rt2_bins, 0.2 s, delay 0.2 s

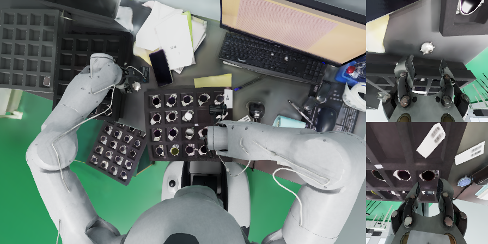R 290 -97 51, 0 1 -100, 3 -100 -1, 43. L 517 311 67, -1 0 -100, -100 0 1, 60. Camera 346 -75 991, -1 15 -99, -1 -99 -15

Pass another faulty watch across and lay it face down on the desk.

0 128 128 117 128 128 128 167 127 128 128 128 128 128 129
